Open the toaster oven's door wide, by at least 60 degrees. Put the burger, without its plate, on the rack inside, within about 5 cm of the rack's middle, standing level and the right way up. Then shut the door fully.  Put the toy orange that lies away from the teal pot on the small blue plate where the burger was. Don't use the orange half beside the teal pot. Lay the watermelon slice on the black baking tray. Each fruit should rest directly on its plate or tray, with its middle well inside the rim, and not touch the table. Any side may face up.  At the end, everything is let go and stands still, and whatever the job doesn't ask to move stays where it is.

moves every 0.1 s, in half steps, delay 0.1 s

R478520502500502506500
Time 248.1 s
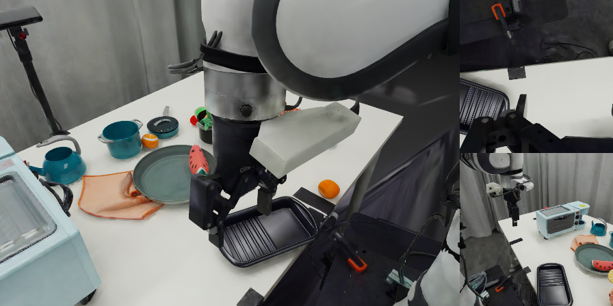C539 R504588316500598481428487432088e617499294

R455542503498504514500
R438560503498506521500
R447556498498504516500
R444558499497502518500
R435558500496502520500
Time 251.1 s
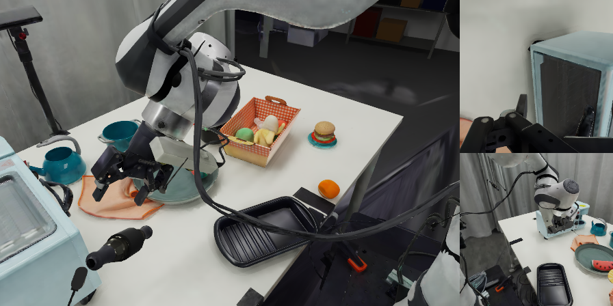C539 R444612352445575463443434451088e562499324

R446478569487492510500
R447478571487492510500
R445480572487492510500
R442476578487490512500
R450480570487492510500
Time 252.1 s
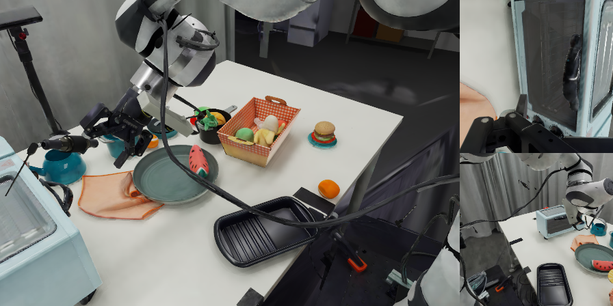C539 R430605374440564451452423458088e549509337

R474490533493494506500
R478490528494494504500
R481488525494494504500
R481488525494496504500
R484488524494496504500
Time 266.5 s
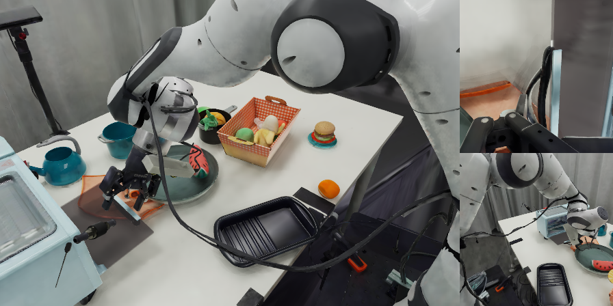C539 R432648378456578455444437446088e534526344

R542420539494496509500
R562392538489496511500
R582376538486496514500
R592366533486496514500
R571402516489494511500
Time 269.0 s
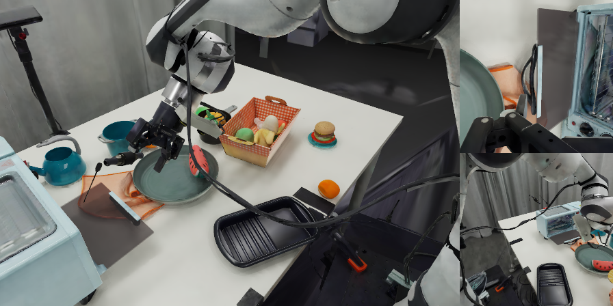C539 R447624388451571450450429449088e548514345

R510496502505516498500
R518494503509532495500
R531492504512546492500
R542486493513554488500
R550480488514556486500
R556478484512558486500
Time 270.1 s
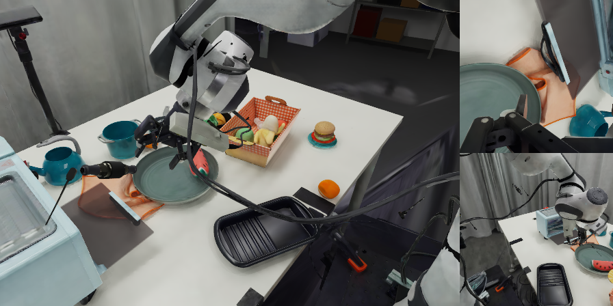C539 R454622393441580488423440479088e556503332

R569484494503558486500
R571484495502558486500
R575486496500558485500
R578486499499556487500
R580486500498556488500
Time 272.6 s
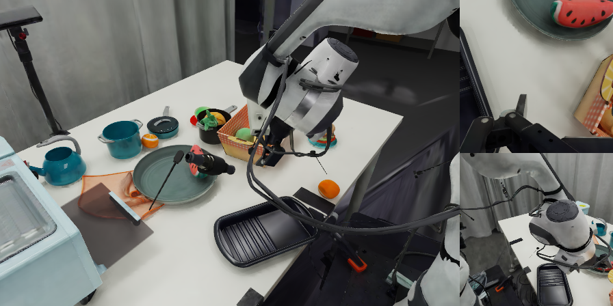C539 R518627412462588530497467594088e580495326

R560500522500524522500
R563504526499526523500
R569508528501528524500
R564510524500524522500
R574514530502526522500
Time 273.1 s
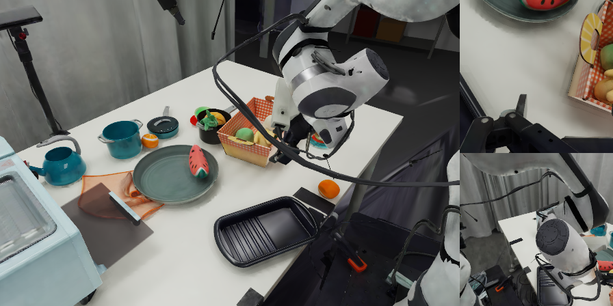C539 R529628418455581537520469593088e583495328

R581518533502530522500
R574520526501526520500
R582524527502526520500
R585528526502528520500
R578532516501526518500
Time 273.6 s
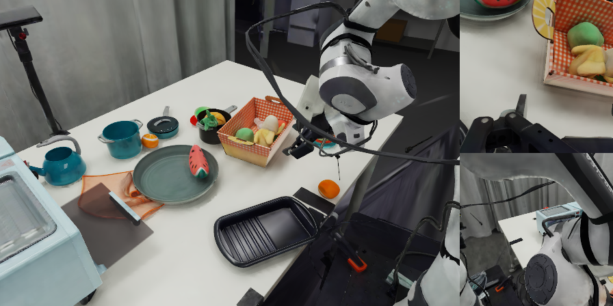C539 R541629427450572548541471587088e584495330

R582534516501528520500
R584536517500528522500
R577536512501526520500
R582540516501526520500
R583542519502528522500
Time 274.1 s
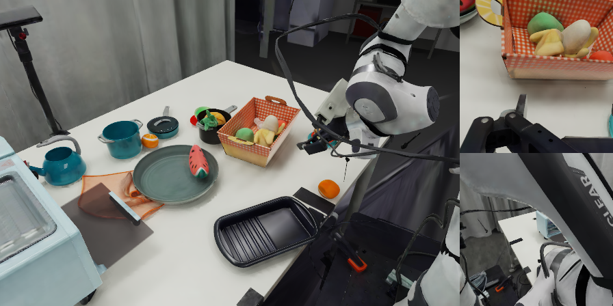C539 R555631435449562560559475577088e580497334

R576540516500526522500
R580544520498528521500
R581544524497530523500
R573542523497528523500
R572544529497528523500
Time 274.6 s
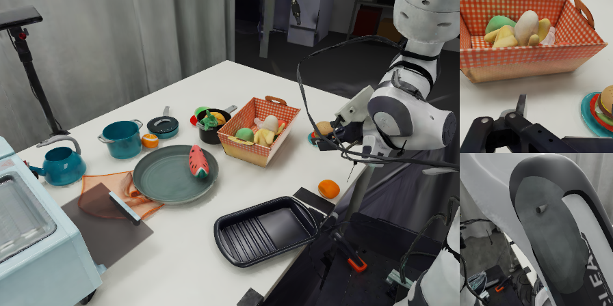C539 R569633444451550571574481564088e571502342

R568544534496528524500
R564542535496526524500
R546538521495518517500
R537536515496516516500
R531530513496514516500
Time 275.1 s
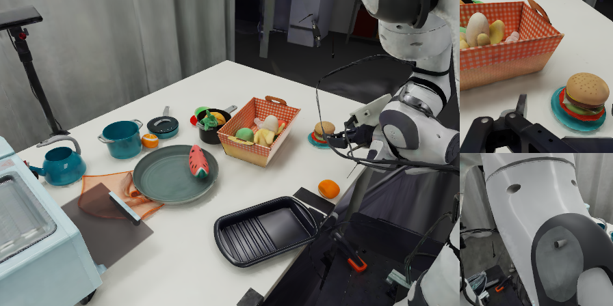C539 R580636452455540580584489553088e565510353

R528526511496514516500
R527524509495514513500
R524522505495512511500
R520522504494510510500
R519520501494510510500
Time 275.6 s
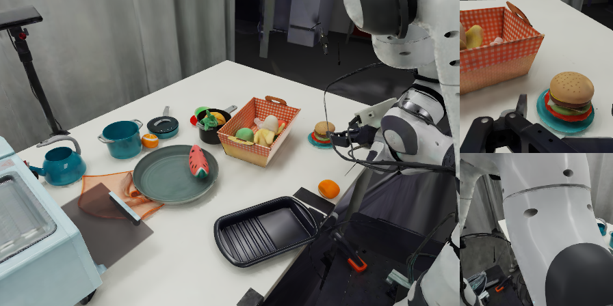C539 R585638456458535584588494547088e563514359

R519520501494510510500
R518520499495510511500
R515518495494508509500
R510518491495506507500e516502509
R506516490493504506500e516498504
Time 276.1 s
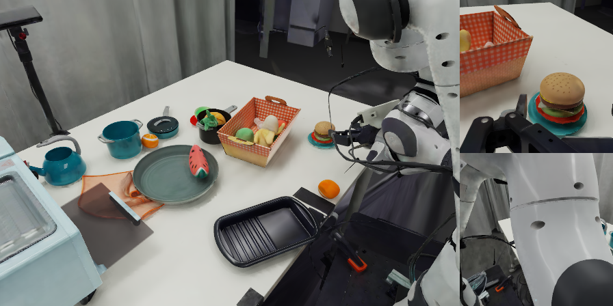C539 R587639459460533585590496544088e563516361

R503514486493504506500
R503512486494504504500
R502512484494502504500
R500510483494502504500
R502510484495502502500
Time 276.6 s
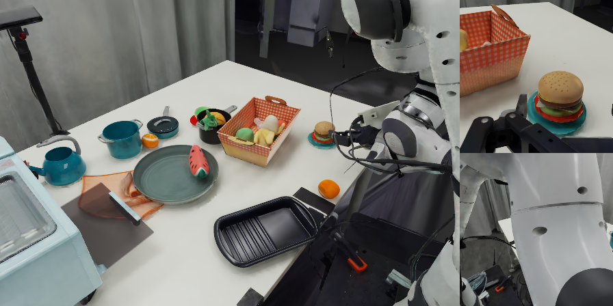C539 R588639459460533586590497543088e564517362

R502508486495502502500
R501506487
R499502491
R500498496
hold
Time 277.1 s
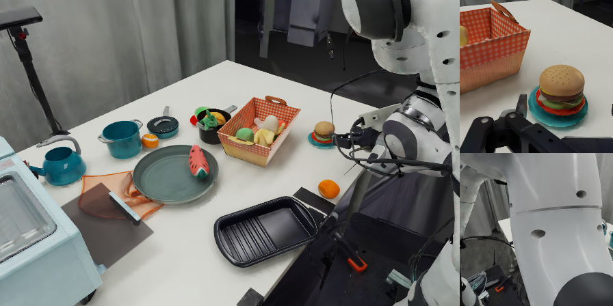C539 R588641457460534585591500542088e565517362

R498496499
R498494499
R496494498
R496496498
hold
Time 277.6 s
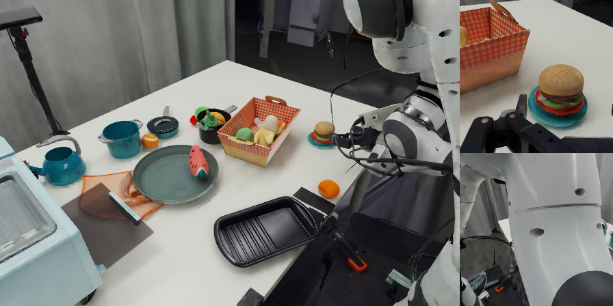C539 R588641457461535585591500542088e565516362

hold
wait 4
R494524519
R489546539
R489552543
R490564563
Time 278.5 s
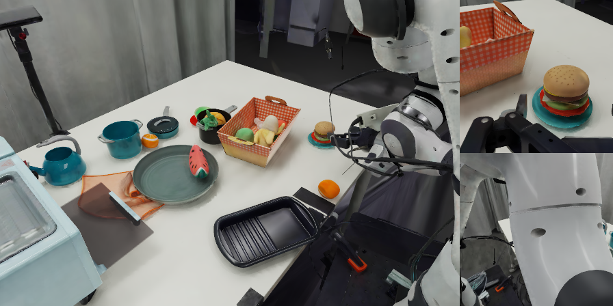C539 R586642458460535585590501543088e565517363

R491568570e487570559
R494560562e494560552
R496552563
R497540559
R496534557
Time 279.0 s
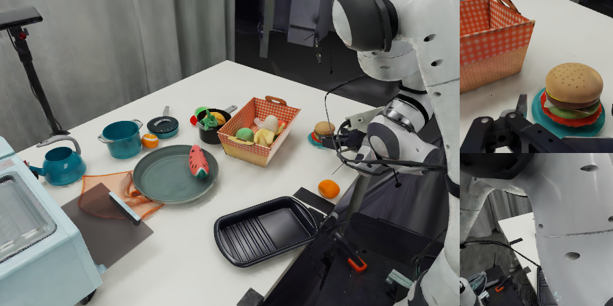C539 R582648466459535584590500544088e564523369

R497532544e504532528
R499532539e508528527
R503530536
R503528534
R502528531
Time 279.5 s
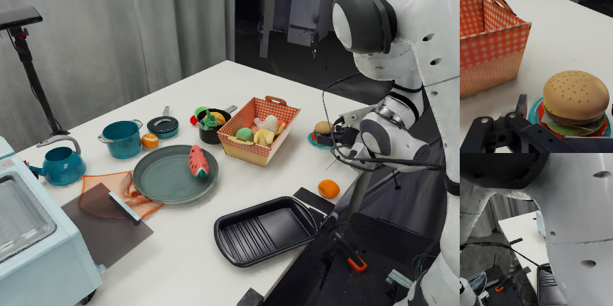C539 R580650472459534584590500544088e565525371

R499532530
R499534530e510526523
R499532528e514524525
R504530523
R508526518
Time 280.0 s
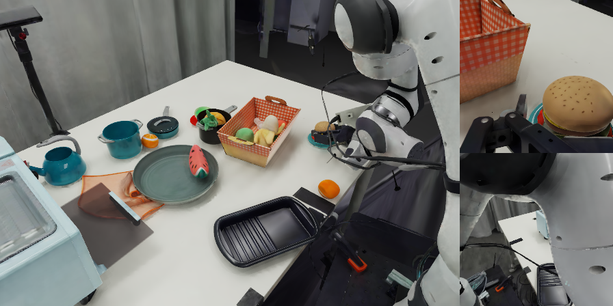C539 R579651475459535584590501544088e567526372

R507524514
R504526510
R503526510
R503526508
R505524509
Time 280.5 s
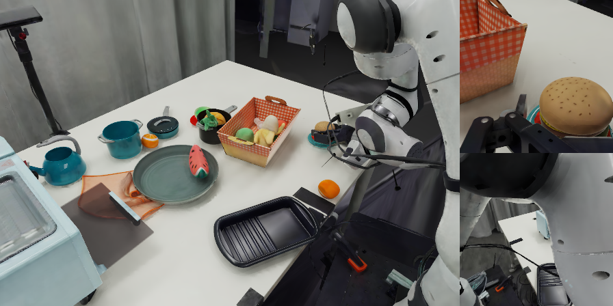C539 R579651476459535585590500543088e568527373

R506518507
R504510506
R500502504
hold
R500494500
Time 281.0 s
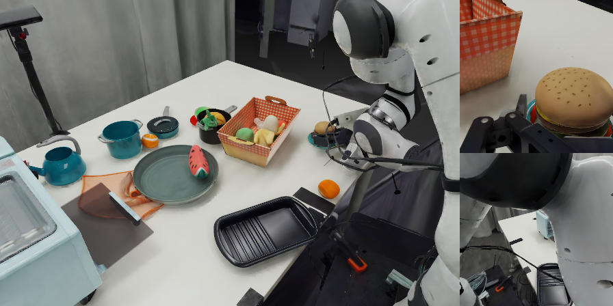C539 R580654477461535585591500542088e567529375

R499494497
R499496497
R499496497
R499496497
R499496497
R499496497
R499496497
R499496497500500500460
R499496497500500500460
R499496497500500500460
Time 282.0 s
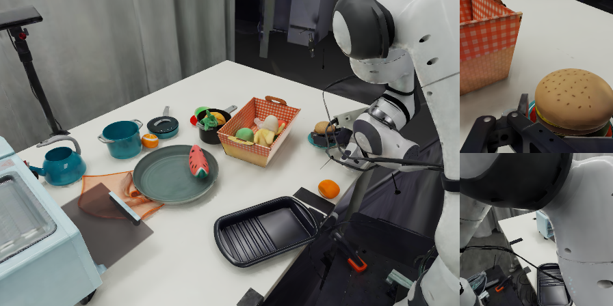C539 R580654477461535585591500542081e567529375

R499496497500500500460
R499496497500500500460
R500498496500500500460
R500498496500500500460
R500496496500500500460
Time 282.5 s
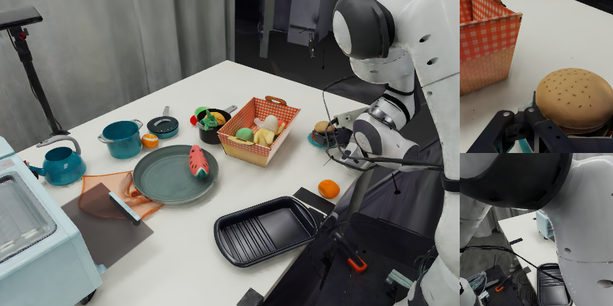C539 R580654477461535585591500542062e567529375

R499496497
hold
hold
hold
hold
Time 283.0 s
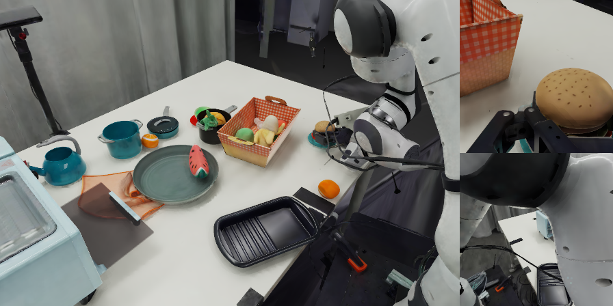C539 R580654477461535585591500542062e567528373

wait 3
R484468476
R466432451500504500490
R454420432
R450418421
R453424418e531406413
R472446437e533430436
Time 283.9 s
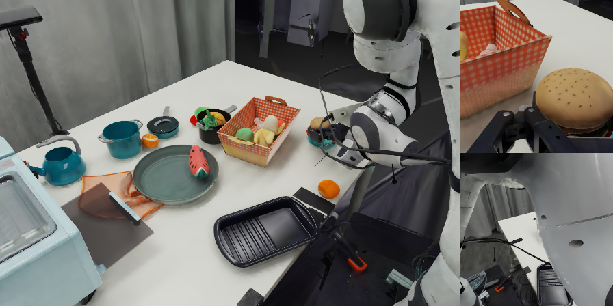C539 R573646470461535585591500542062e567520367

R473452439
R469454438500500500490
R457454431
R464460446
R461458443502498501490
